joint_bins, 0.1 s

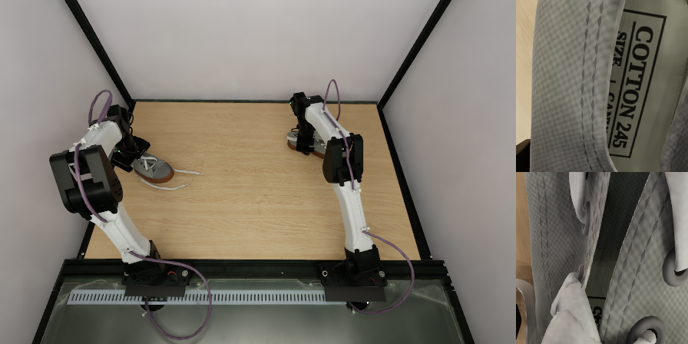R joints 15 151 137 -74 16 118, 508 -219 22, 11 -25 -96, -96 22 -17, 92. L joints 17 111 82 -48 -6 -48, 385 442 74, 18 17 -97, 90 -43 9, 75. Camera -121 -1 852, 51 -1 -86, 0 -100 1

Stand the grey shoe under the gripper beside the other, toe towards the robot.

128 128 128 128 128 128 255 128 128 128 128 128 128 138
